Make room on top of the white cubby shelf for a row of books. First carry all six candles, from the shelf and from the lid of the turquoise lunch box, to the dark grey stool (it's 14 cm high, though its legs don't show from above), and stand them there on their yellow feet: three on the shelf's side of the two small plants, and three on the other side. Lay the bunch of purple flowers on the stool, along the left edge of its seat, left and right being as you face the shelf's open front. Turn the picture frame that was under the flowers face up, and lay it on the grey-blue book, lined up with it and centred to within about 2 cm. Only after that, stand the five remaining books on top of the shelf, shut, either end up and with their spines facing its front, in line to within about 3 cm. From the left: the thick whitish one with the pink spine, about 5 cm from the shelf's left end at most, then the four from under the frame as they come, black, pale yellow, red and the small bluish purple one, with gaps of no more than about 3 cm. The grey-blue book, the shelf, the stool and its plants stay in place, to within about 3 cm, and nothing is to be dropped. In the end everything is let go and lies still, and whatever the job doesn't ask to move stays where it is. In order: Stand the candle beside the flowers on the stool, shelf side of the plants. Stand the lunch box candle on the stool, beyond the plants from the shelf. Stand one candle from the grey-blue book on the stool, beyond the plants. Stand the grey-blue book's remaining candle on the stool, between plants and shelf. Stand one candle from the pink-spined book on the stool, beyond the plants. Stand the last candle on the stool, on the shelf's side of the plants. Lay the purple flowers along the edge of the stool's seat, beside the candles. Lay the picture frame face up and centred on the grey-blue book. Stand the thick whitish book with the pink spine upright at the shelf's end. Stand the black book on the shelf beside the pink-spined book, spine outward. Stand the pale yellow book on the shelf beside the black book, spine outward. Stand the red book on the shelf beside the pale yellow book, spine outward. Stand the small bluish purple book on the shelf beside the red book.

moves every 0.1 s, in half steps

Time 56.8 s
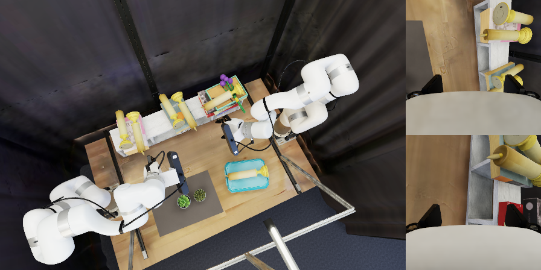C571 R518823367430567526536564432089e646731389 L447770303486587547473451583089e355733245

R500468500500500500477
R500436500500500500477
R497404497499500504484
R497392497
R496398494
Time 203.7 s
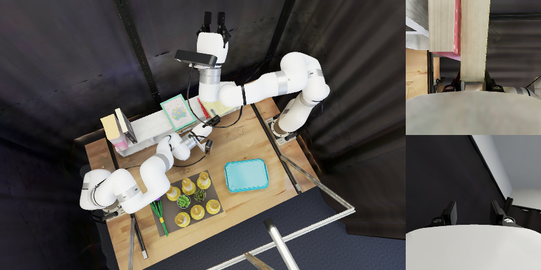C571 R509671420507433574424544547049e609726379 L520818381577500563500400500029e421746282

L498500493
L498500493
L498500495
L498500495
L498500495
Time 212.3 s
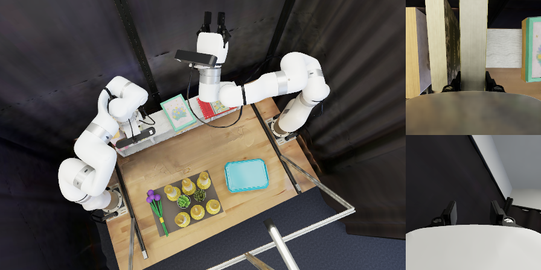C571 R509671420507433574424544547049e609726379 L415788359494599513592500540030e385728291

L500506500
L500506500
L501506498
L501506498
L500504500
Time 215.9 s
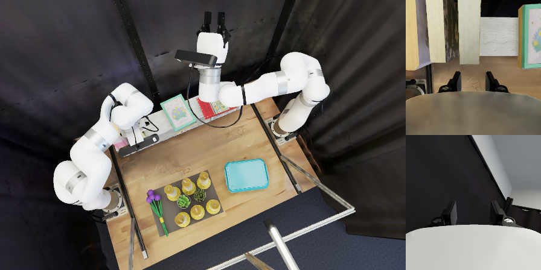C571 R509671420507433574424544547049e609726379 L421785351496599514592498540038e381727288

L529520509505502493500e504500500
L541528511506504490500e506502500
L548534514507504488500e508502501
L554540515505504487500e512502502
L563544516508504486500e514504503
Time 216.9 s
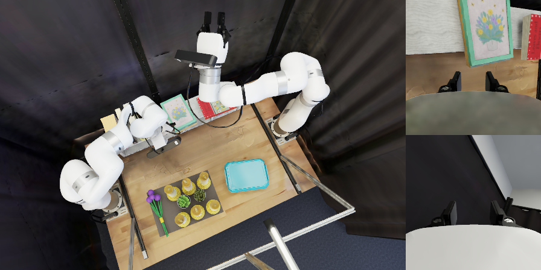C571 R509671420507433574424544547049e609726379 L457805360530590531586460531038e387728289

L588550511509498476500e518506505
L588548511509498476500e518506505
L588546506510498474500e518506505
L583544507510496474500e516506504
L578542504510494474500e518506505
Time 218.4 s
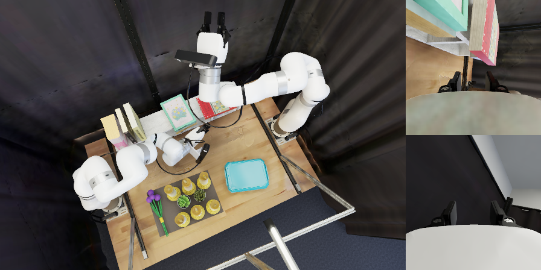C571 R509671420507433574424544547049e609726379 L505824371566533568526406520038e400734292

L495512507512486485500e513508505
L490510505512486485500e513508505
L486508503512488485500e511508504
L482508502511488489500e511508504
L480506503508488490500e509506504
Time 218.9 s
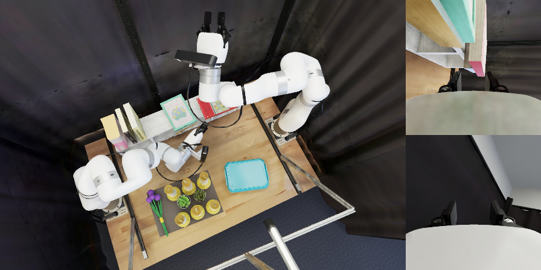C571 R509671420507433574424544547049e609726379 L502825374558512580509401509038e404736293

L480502501508490490500e509506504
L481502499509492493500e507506503
L482502497509494493500e507506505
L483502500507494494500e505504504
L486504499503494497500e504504501
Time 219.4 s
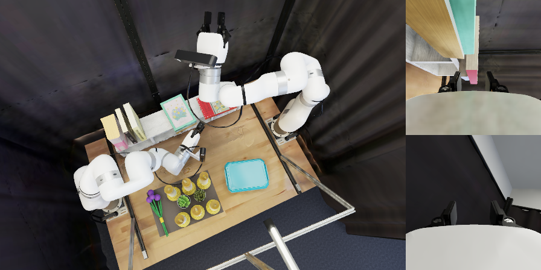C571 R509671420507433574424544547049e609726379 L497824375552502585501400501038e406737294

L490500498503496497500e504502501
L496500499e501502503
L499504497e501500503
hold
hold
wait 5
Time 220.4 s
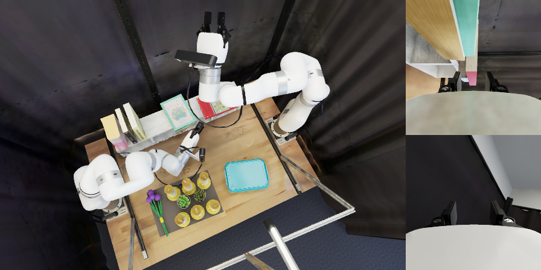C571 R509671420507433574424544547049e609726379 L497824375551500586500400500038e407738295

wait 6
L511500517e508506507
L535500554e523522524
L550496586e531534536
L539490577e525530529
L518490537e512514513
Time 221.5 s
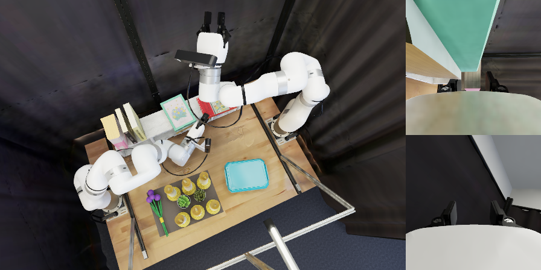C571 R509671420507433574424544547049e609726379 L504824388551500586500400500038e411743300

L505494508
hold
hold
hold
L502498501500500500462
L502498501500500500462
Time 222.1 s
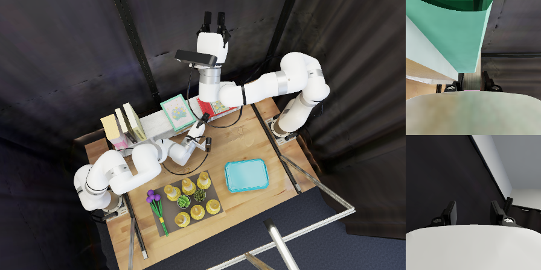C571 R509671420507433574424544547049e609726379 L505824389551500586500400500026e411743300

L500500500500500500474
L500500500500500500477
L500500500500500500477
L500500500500500500477
L494470498501498503490
L489440496500496506490
L471426491499490514490
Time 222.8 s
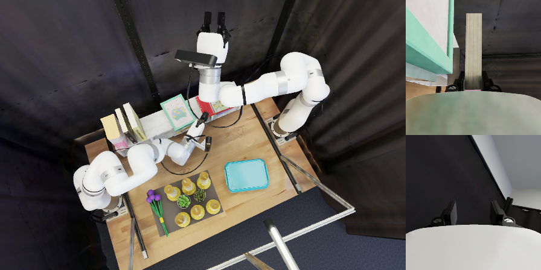C571 R509671420507433574424544547049e609726379 L502818388548504587506400501023e407739297

L454430486498484523490
L447438482495482524490
L448442480497482525490
L450446480497484525490
L448448480494484526490
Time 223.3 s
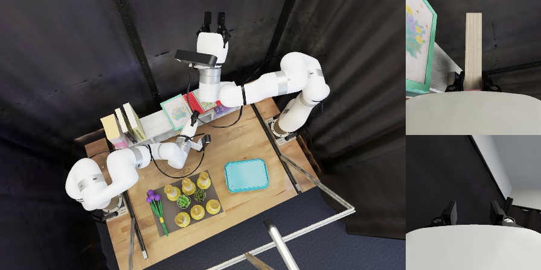C571 R509671420507433574424544547049e609726379 L489805384532517593529405508023e393730289

L447446482496482526490
L450446480497482525490
L450448479497484525490
L450446479497484525490
L450446479497482525490
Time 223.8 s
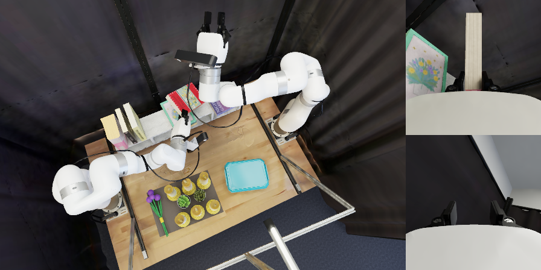C571 R509671420507433574424544547049e609726379 L474792379508527596551416519023e381726282

L453446477497484525490
L455446478497484525490
L452446479497482525490
L452446479497484525490
L454446480497484525490
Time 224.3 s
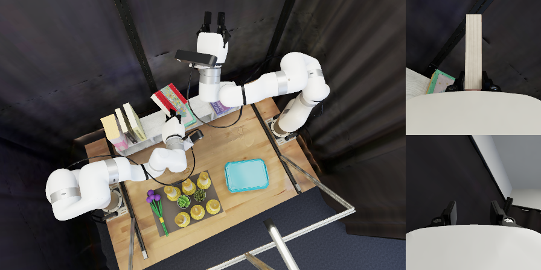C571 R509671420507433574424544547049e609726379 L457778374481530594569436534023e374725278

L460452482496484522490
L465458484497488518490
L484474492499494508490
L500490496
L503496499
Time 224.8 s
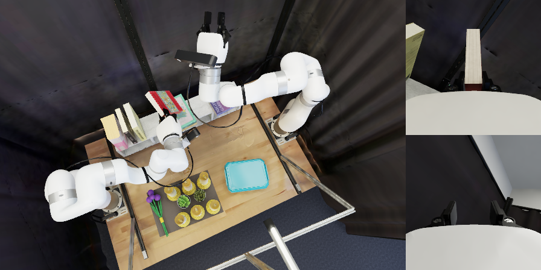C571 R509671420507433574424544547049e609726379 L451772371471529591572444541023e373725277

hold
hold
hold
L494500498499500502490e494500498
L478504496493502512490e482500497
L455510493483504521490e464500494
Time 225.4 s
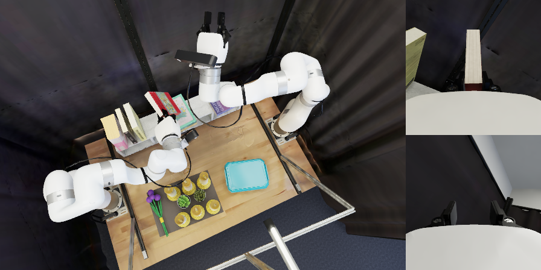C571 R509671420507433574424544547049e609726379 L448773370470531590577452542023e370725277

L436518492475504527490e448500495
L426528491471506530490e440502500
L425540488467508530490e436506505
L430550486463510529490e438508510
L442552484465512525490e446510513
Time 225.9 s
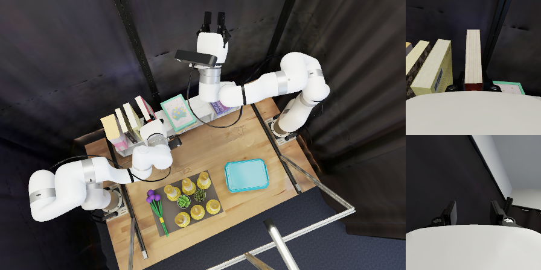C571 R509671420507433574424544547049e609726379 L431782367466549581589490543023e356726278

L456546485471512519490e456510513
L474530490483506511490e473506509
L491512496495502502490e490502505
hold
hold
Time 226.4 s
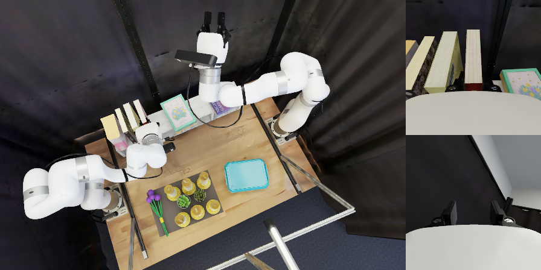C571 R509671420507433574424544547049e609726379 L426787365466554577592500540023e351727279

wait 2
L500502500
L500504500
L500506500
L500506500
L500506500
L500506500
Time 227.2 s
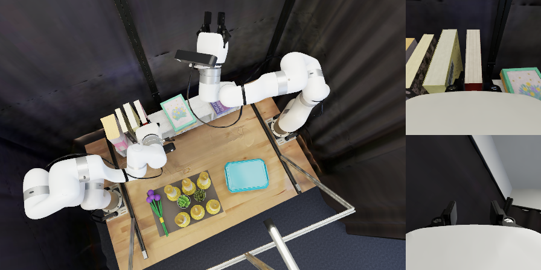C571 R509671420507433574424544547049e609726379 L426788365467555577592500540023e351727279

L500506500
hold
L500504500
L500504500
L498506499
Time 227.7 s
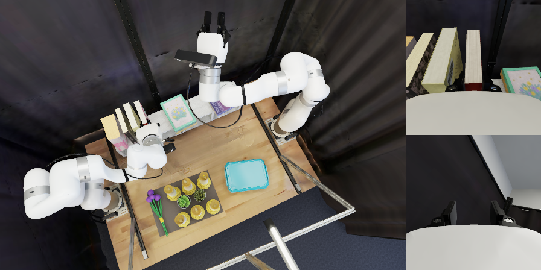C571 R509671420507433574424544547049e609726379 L426789365467555577592500540023e351727279

L500506500
L500506500
L500506500
L500506500
L499504502
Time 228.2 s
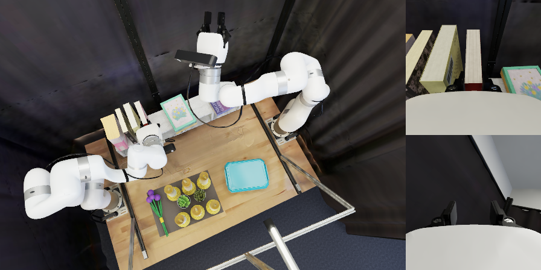C571 R509671420507433574424544547049e609726379 L426790365467555577592500540023e351727279

L499504502
L500506500
L498506499
L498506499
L500506500
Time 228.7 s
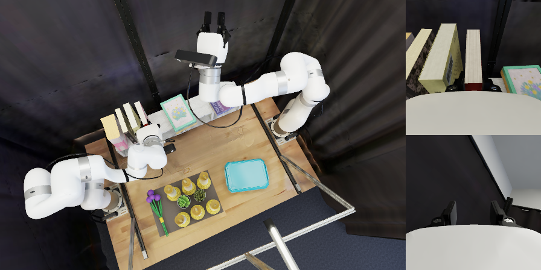C571 R509671420507433574424544547049e609726379 L426791365467554577592500540023e352727279

L500506500
L500500500
hold
hold
hold
L500502500500500500514
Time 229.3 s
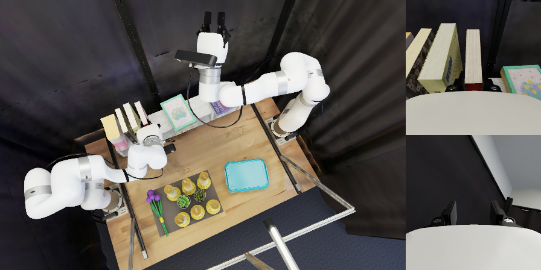C571 R509671420507433574424544547049e609726379 L427791365467554577592500540023e352727279

L500502500500500500508
L500502500500500500506
hold
hold
hold
L505472487
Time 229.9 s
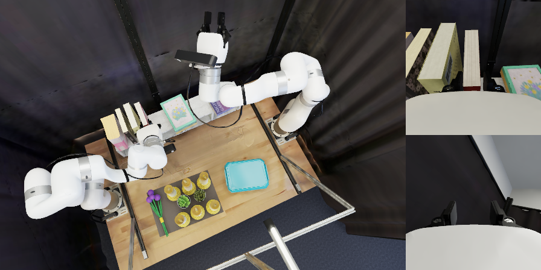C571 R509671420507433574424544547049e609726379 L426791365466554577592500540031e352727279

L510444474
L520430469
L520432471
L513458484
L506486496
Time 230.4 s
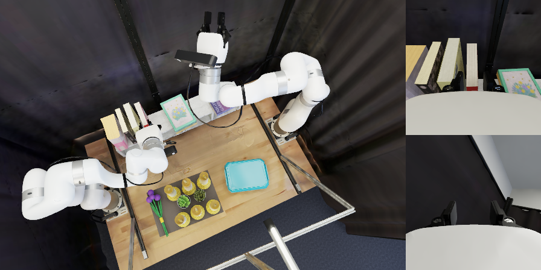C571 R509671420507433574424544547049e609726379 L429778359467554577592499540031e351727279

hold
hold
L505496504501502503500e506498500
L519488518506506511500e522494498
L540480535515514521500e548490497
L561476547519520533500e570488497
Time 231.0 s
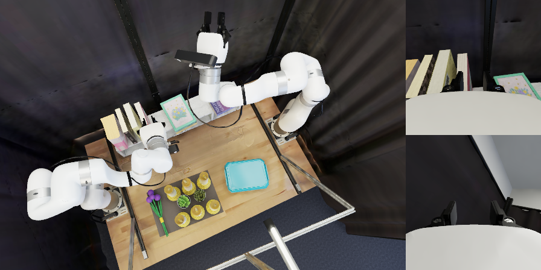C571 R509671420507433574424544547049e609726379 L435774364467544584594508532031e358726279

L582478555522524543500e592490501
L603484561523528552500e607496507
L620500562522530560500e617504513
L635522561521534566500e625516521
L643552558519536572500e626530530
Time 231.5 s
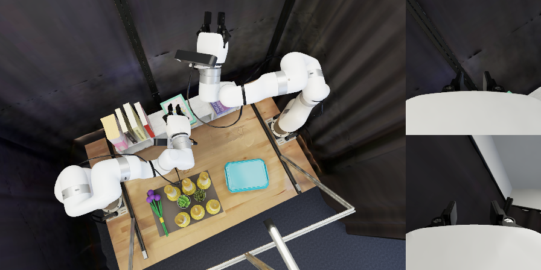C571 R509671420507433574424544547049e609726379 L463772379479511597586550513031e383726281

L642582553516534575500e624542540
L638610547512532575500e617556546
L629632537509532570500e605564549
L611646530507532565500e589570552
L588652523504528562500e573570550
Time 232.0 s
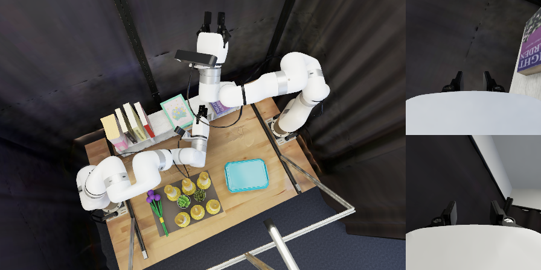C571 R509671420507433574424544547049e609726379 L501805391515495599529596501031e413742294

L567644515503524553500e558568544
L550626509501520541500e544558536
L531596503500514528500e530546527
L516554502501508515500e515526517
L506520500500502506500e506510507
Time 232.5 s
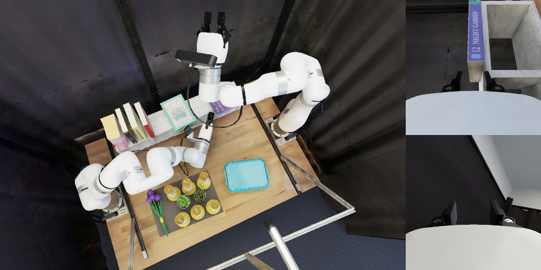C571 R509671420507433574424544547049e609726379 L511830393529500596500600500031e423754301

hold
hold
hold
hold
L500500500500500500512
L500500500500500500512
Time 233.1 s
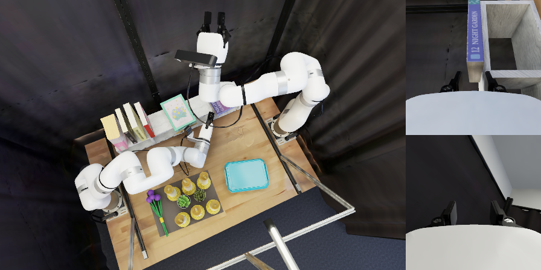C571 R509671420507433574424544547049e609726379 L511830393529500596500600500037e423755302

L500500500500500500509
hold
hold
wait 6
L514500508e505510504
L544500524e518530514
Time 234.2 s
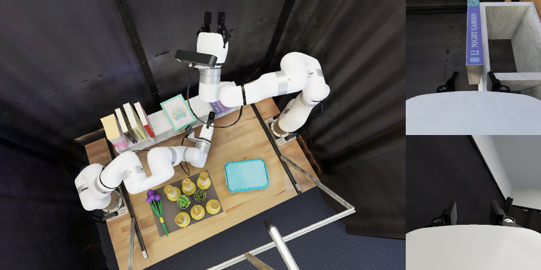C571 R509671420507433574424544547049e609726379 L513831394529501596499600500042e424756302

L562498535e525546518
L550494530e519538516
L525492514e508518507
L507496505
hold
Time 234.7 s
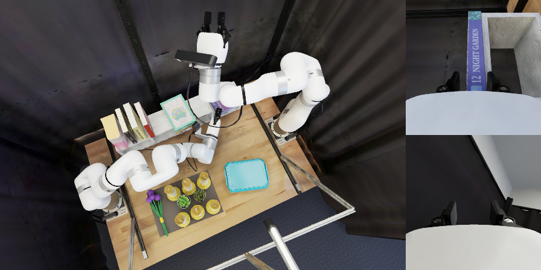C571 R509671420507433574424544547049e609726379 L521830398529500596500600500042e427762305

hold
hold
hold
L500500500500500500460
L500500500500500500460
L500500500500500500469
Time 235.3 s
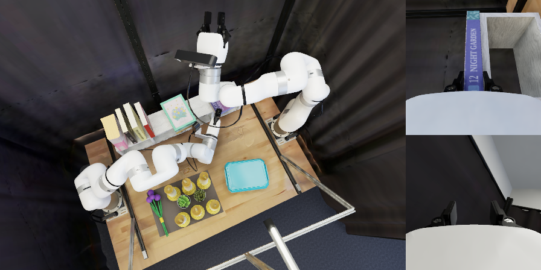C571 R509671420507433574424544547049e609726379 L521830398529500596500600500026e427762305

L500498500500500500474
L500498500500500500474
L500498500500500500474
L501480496
L502462494
L506454490
L506458485
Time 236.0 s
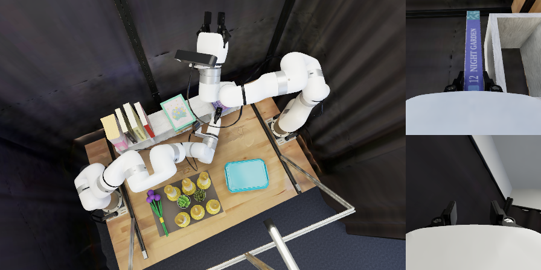C571 R509671420507433574424544547049e609726379 L521824398529500596499600500026e425759304

L504478489
L504492495
hold
hold
hold
L500498500e501500498
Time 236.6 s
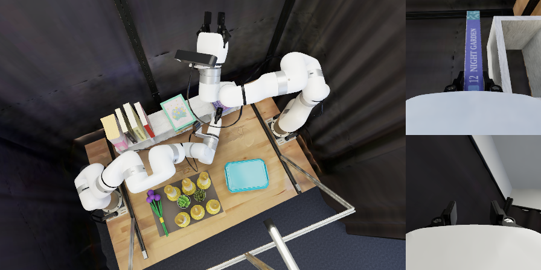C571 R509671420507433574424544547049e609726379 L522821396529501596499600500026e424757303

L496488499503498503490e498496495
L493472497506496507490e495488490
L490460494507496509490e493480484
L485448494508494514490e489476479
L479436494509490516490e486470475
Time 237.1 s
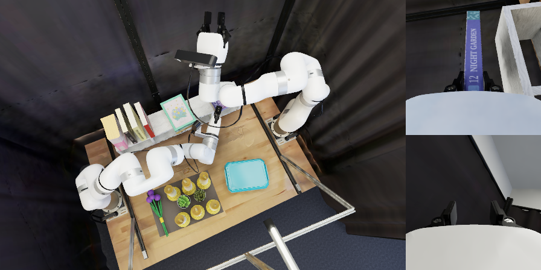C571 R509671420507433574424544547049e609726379 L519812395524498597489599505026e422753299

L473426492511490517490e481468471
L467420491512488520490e478464468
L459414490511484521490e472462468
L450412489507484522490e466458465
L445412487504484523490e460456465
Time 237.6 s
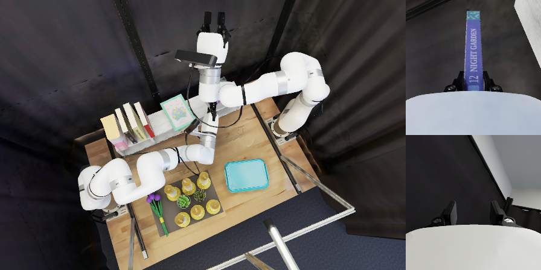C571 R509671420507433574424544547049e609726379 L509791392512494599467594510026e415743291

L433412489503480525490e455458467
L427418489500480523490e452460469
L421426487495480524490e445460470
L413434488490478526490e441462475
L410448489486480525490e437466480
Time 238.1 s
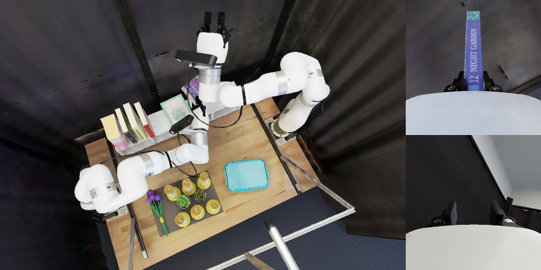C571 R509671420507433574424544547049e609726379 L488771388493500600443582496026e401733283

L408460488482482523490e433468485
L404478488475484525490e431472490
L406492487471486525490e429476496
L409504486469488524490e431482501
L417518483465494523490e432486504
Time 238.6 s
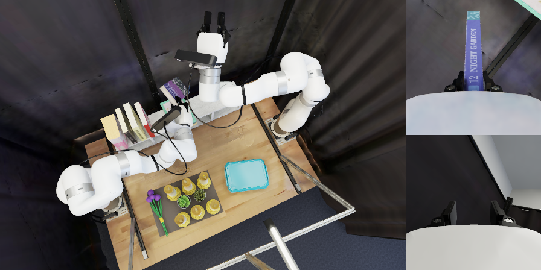C571 R509671420507433574424544547049e609726379 L463768385477522595426560469026e384727282

L424532479462498522490e432490508
L431542478462500522490e436494516
L435550479462502522490e441498524
L439556481460504519490e445502526
L447558475461506517490e450504524
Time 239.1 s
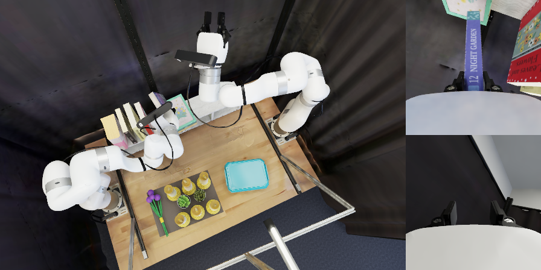C571 R509671420507433574424544547049e609726379 L446780378472550582416528454026e368726286

L460556471464508516490e456506524
L467554470466510515490e463506524
L472550472470510512490e467508524
L480544475475510510490e473508520
L485536479480508507490e481506516
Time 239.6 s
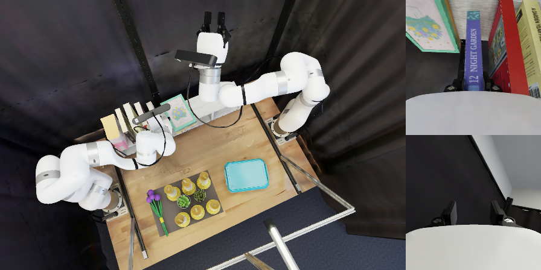C571 R509671420507433574424544547049e609726379 L439792372472567569410505457026e359727291

L489526483485506505490e487504512
L495514490490504503490e493502508
L498506495e499502504
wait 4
L500502500
L500504500
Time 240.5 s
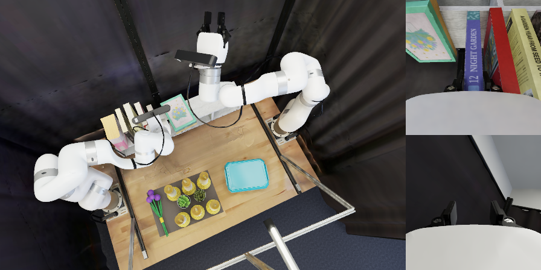C571 R509671420507433574424544547049e609726379 L438796369472571564408500460026e357728293

L500506500
L499506502
L499506502
L500506500
hold
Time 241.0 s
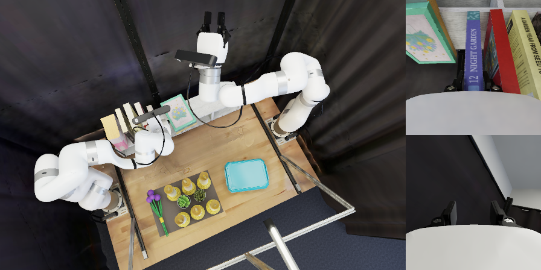C571 R509671420507433574424544547049e609726379 L438797369472571564408500460026e357728293

L500504500
L500504500
L500506500
L500506500
L500506500
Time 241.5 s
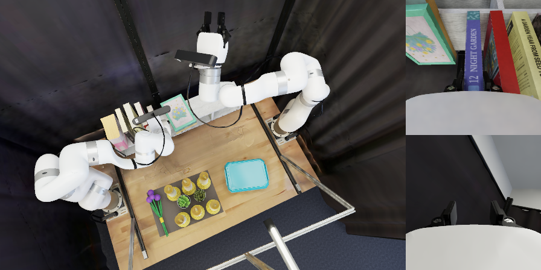C571 R509671420507433574424544547049e609726379 L438798369472571564408500460026e358728293

L500504500
L500504500
L502504501
L500506500
L500506500
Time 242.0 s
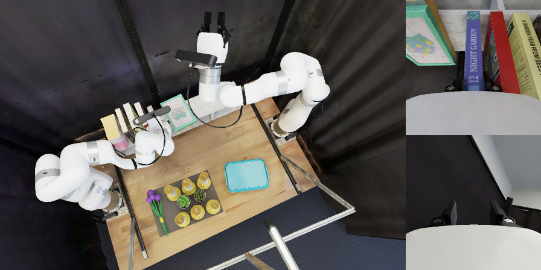C571 R509671420507433574424544547049e609726379 L438799369472571564408500460026e358728293

L500506500
L500506500
L500506500
L500500500
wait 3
L500502500500500500514
L500502500500500500508
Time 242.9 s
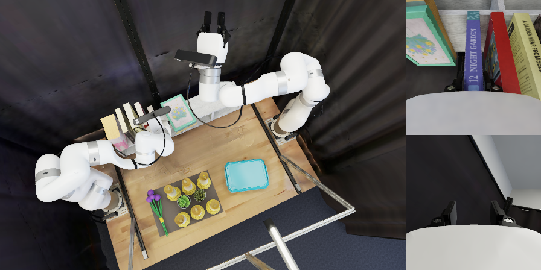C571 R509671420507433574424544547049e609726379 L438800369472571565408500460026e358728293

L500500500500500500506
hold
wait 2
L511484478
L519468456
L524448438
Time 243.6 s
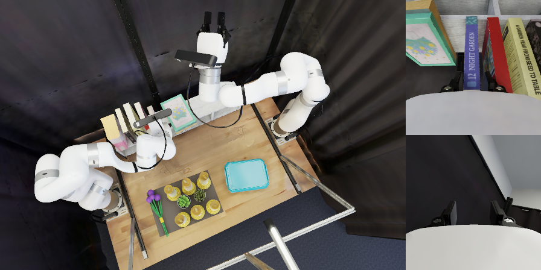C571 R509671420507433574424544547049e609726379 L439795363471571564409499459034e357728293

L516436431
L490430438
L462430449
L450432453
L450434451
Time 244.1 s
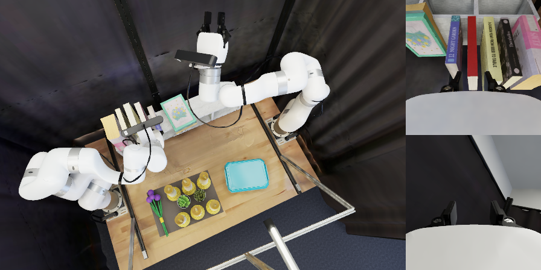C571 R509671420507433574424544547049e609726379 L433780349471571564409499459034e348731295

L450434451
L450432453
L450432453
L448432452
L456440459
